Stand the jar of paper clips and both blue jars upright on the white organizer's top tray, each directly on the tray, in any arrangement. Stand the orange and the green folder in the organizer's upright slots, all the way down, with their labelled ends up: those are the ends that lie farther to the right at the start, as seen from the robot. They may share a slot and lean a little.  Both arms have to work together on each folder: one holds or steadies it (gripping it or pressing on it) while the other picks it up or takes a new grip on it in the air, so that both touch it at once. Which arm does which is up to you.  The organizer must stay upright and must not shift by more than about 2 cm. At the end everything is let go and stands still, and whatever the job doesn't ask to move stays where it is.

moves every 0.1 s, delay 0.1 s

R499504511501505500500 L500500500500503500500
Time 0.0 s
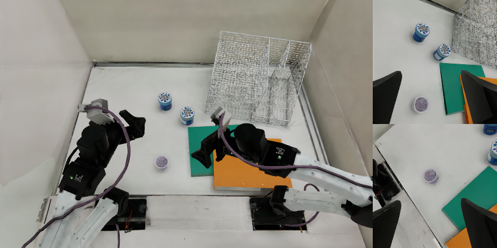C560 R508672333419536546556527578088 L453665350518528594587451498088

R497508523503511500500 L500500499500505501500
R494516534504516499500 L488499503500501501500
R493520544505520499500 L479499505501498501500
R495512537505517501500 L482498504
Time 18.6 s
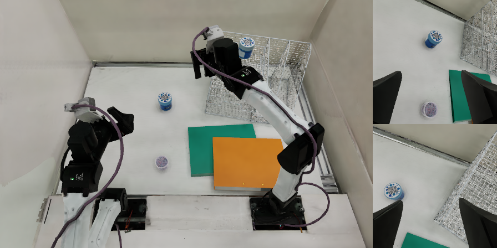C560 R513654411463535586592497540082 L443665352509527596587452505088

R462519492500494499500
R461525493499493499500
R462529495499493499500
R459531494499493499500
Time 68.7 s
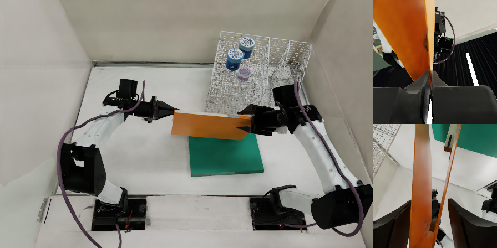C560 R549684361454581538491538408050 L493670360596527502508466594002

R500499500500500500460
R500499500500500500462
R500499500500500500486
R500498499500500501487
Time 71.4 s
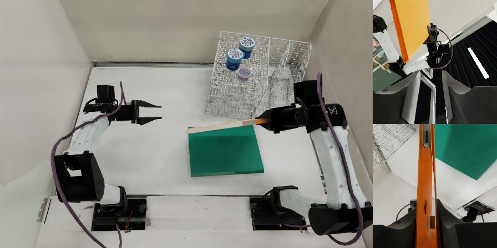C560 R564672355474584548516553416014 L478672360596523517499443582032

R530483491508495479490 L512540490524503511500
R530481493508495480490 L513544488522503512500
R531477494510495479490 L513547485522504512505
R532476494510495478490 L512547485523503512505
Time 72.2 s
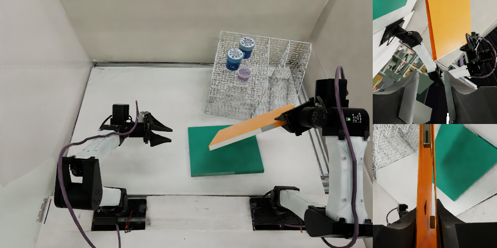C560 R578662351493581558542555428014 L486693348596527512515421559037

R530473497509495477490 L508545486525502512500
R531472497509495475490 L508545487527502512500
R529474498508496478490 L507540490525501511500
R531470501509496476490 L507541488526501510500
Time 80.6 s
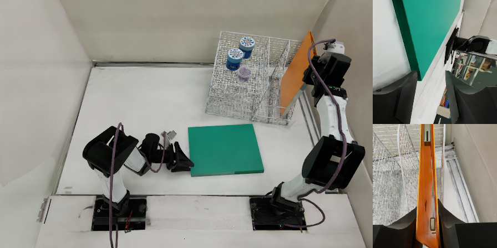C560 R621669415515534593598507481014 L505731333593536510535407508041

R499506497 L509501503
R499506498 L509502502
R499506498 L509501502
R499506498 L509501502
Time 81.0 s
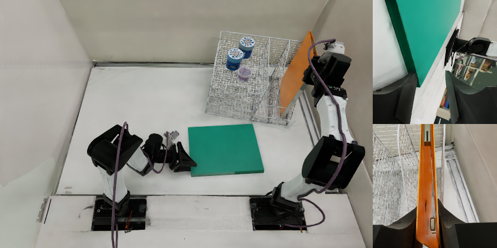C560 R621669415515534593598507481014 L508732333593536510535407508041

R499506498 L506500503
R499506498 L506500503
R499505498 L506501502
R499504498 L505500502
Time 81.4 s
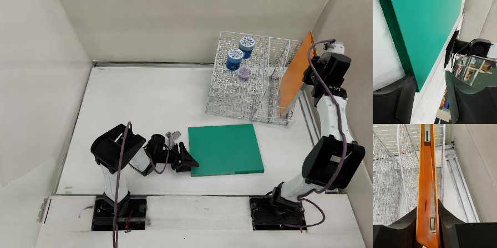C560 R621670415515535592598507481014 L510732333593536510536407508041

R499504499 L503500501
L501499502
R500498502 L500499502
R501496502
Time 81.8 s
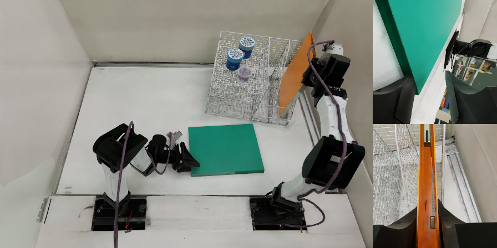C560 R620672414515538591598508481014 L511733333593536510535407508041

R501496503
R501496503
R501496503
R501496503
R501496502
R501496502
R501496502
R501496502
R501497503502500499517
R500497503502500499517
R499498499501500500527
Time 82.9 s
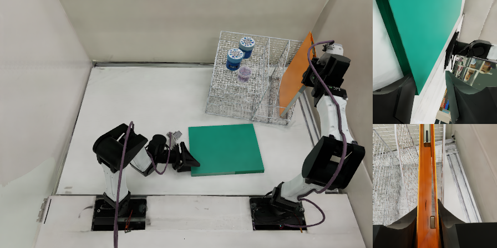C560 R620671414515537592598508481021 L511733334593536511535407508041

R498502494498500501514
R495505485496499501509
R493505477494499502500
R490502464494499502500
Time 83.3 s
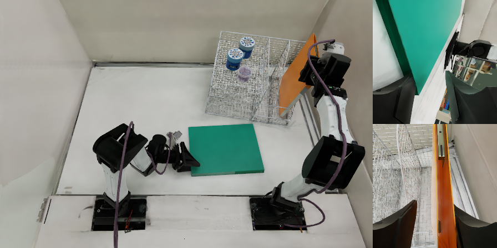C560 R620671414515536592598507481041 L511733334593536511535407508041

R488496454494498502500
R486491448495499503500
R485488446496499504500
R486494455495500505500
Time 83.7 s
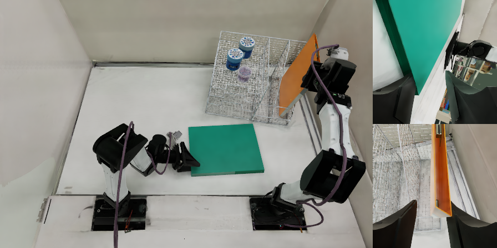C560 R619665402516536592598507480041 L511733334593536511535407508041

R486494461495501508500 L500499498499500501460
R487492466494502511500 L499498497497500502460
R485500470491504517500 L498494497497500502473
R483502472489506522500 L497492496497500502493
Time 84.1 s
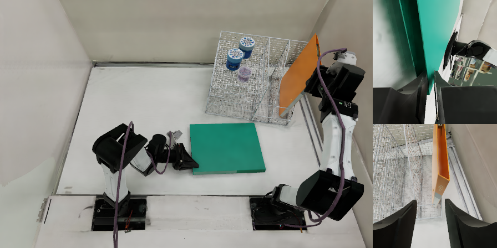C560 R617662393516537591597510478041 L511731334593535511534406507008

R476501474489507525505 L496489492498501500493
R472502473488508528505 L495487489499502498494
R467505472487508530505 L493489486498502496494
R463506470486509530500 L491491482498502494495
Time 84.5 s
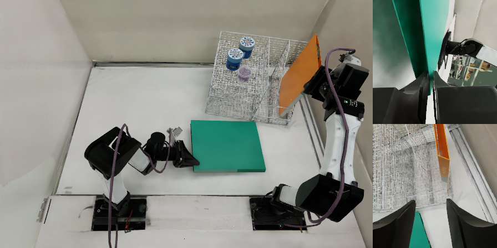C560 R614662388515547587592527470046 L512725335595530512530405502005

R458508470486508531500 L487495476494503494500
R455508470485508531500 L484495471491504493500
R455507469485508531500 L486493474483505495500
R455505468485508530500 L488490478477506497498
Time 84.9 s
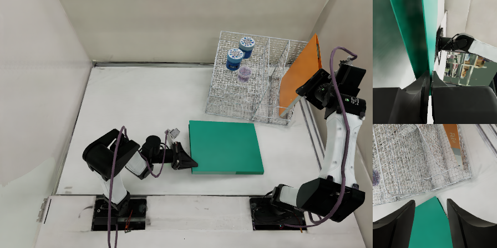C560 R604665382507561579577547457047 L509721330597523512522403504002

R456504469485508529506 L491477487474507497499
R458503469484508528506 L490466492473507496499
R464501473487506523505 L491465495476507496499
R465500473487506522500 L490464500475507496499
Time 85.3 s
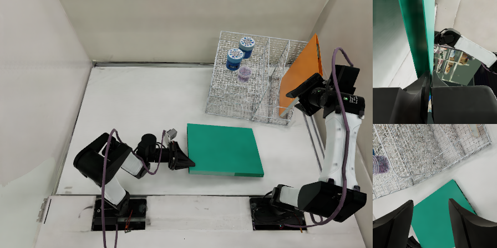C560 R596667377498569572564556447052 L507714330598520507518403518002

R465501473486506522500 L488466502473507498499
R467499475487505520500 L488472501474507499499
R466497474486506521500 L486469504474506499499
R465496473485506522500 L485469505472505500499
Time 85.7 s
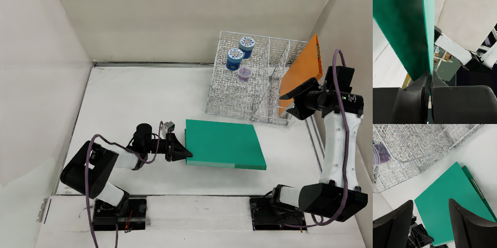C560 R589668373490575566550561439052 L505703334599516503514407533002

R469497474486505519500 L486474503474505500499
R469497474485506520506 L485472507473503500499
R470498475485507520506 L483472510471502501499
R473498477487505517500 L485477507473502501499
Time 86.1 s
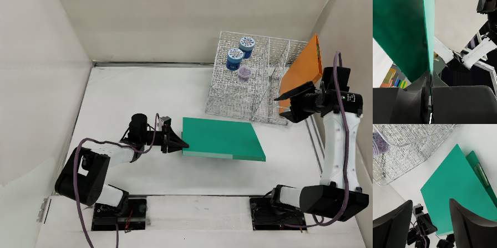C560 R583668369482578560537562430056 L501694340599515501512414549002

R472497476486506518500 L486475512474500501499
R470496475484506519500 L486477514473498500499
R474496477486505517500 L489482509476499500499
R470494474484506519500 L488480513475497500499
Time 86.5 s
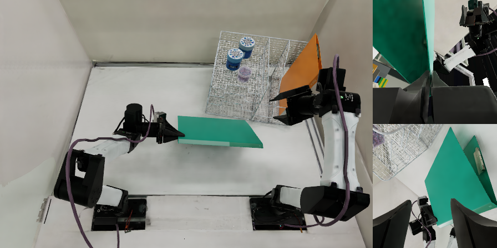C560 R577668366474580554524559423058 L497686347599516503510423563002

R467492472483507521500 L489479514472497501499
R460489468480508524506 L489475517467497502499
R456487466478509525505 L490474517464496503499
R457485466478508524505 L495480510464499503499
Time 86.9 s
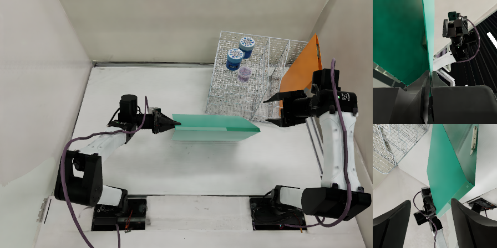C560 R569668362464581546510553416061 L494679355598518508506435576002

R461485468480508522500 L498487503466501504499
R470487472483506517500 L499494499471502503499
R480490477487505512500 L500493498476503502499
R487493480489504509500 L500492497481503501499
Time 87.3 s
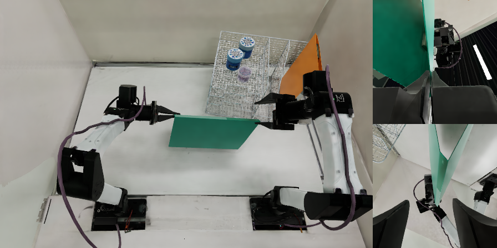C560 R560665357453579539497543410064 L494673359597523505506453588002

R490495483491503507500 L500490498484503501499
R491496483492502506500 L500489497487503500499
R492497483492501505500 L500490496489503499499
R492498484493500504500 L500491495490503498499
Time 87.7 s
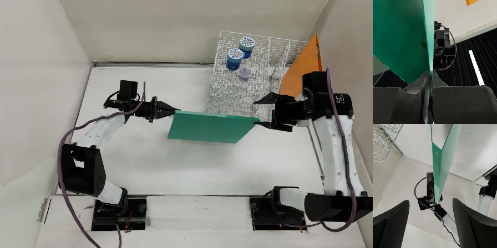C560 R559664357451578539492541409064 L494670361597526503508460591002

R492499484493499503500 L500491496491503498499
R493499484493499503500 L501489497492503497499
R494499485493499503500 L501490496493503497499
R497499488495500502500 L500492494493503497499
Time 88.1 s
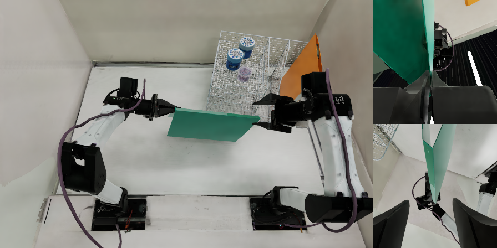C560 R557664355450578536491537408064 L494668362596527503508461592002

R498499492497500501500 L500494493492503497499
R499498496 L500495493492503497499
R500499499 L500495493493503497499
L500495493493503497499
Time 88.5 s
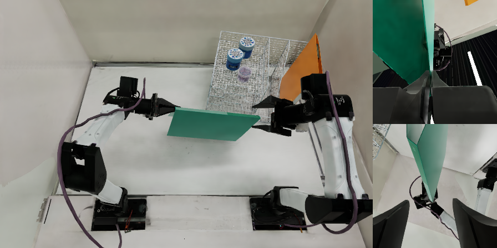C560 R557663352449579534491534407064 L494668362596527503508462592002

L500495494493503497499
L500495494495503497499
L500495494496503497499
L500495495498502497499
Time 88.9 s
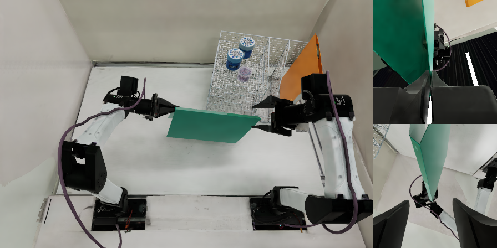C560 R557663352449579534491534407064 L494668362596527501508466594002

L500496496499502497499
L500497498
L500498499
hold
